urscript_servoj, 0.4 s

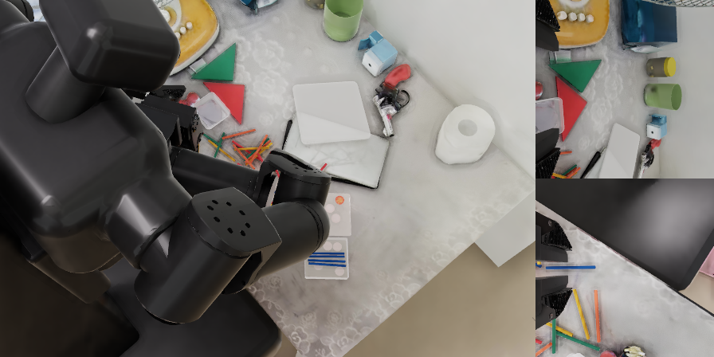R joints -47 -3 114 -112 47 89 83, 156 67 56, 0 0 -100, 86 51 0, 15. L joints 58 13 4 -143 10 25 -2, 265 215 138, 80 -15 -58, -16 -99 3, 82. Camera -55 -411 1307, 24 27 -93, 74 -67 0
servoj([-0.8163, -0.0606, 1.9820, -1.9623, 0.8281, 1.5578, 1.4475]) # right
rq_move(207) # right
servoj([1.0049, 0.2189, 0.0648, -2.4993, 0.1741, 0.4400, -0.0388]) # left
rq_move(0) # left

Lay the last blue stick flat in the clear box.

servoj([-0.7948, -0.0665, 1.9757, -1.9461, 0.8254, 1.5373, 1.4290]) # right
